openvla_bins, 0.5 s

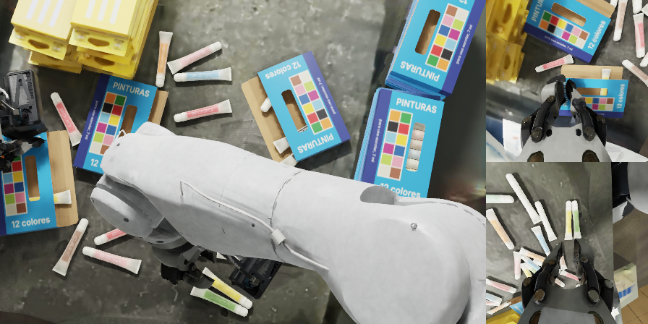R -52 135 992, 21 48 85, -54 79 -31, 20. L -285 -33 1038, 57 1 82, 21 97 -15, 0. Camera 1051, 0 -16 -99

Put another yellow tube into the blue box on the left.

133 139 146 128 128 129 45 128 128 128 128 128 128 0
